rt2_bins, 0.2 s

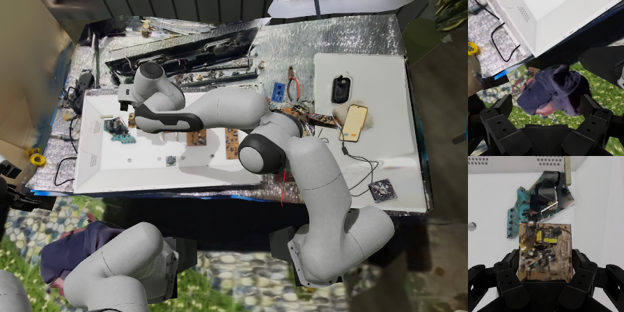R 542 340 87, 0 42 -91, 100 -1 0, 66. L 199 576 318, 4 3 -100, -57 -82 -5, 85. Camera 15 -3 1059, 32 -3 -95, -9 -100 0

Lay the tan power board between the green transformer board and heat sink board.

0 128 129 118 129 129 126 176 128 128 128 128 128 128 0
